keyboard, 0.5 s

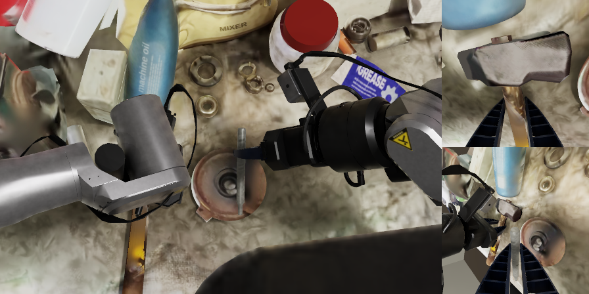R 36 788 202, -71 70 9, 69 66 30, 12. L -133 902 160, -17 99 -1, 97 17 -18, 28. Camera 923, 0 97 26, 100 0 0

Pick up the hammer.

R> f1 x12 L> r1 w1 x28
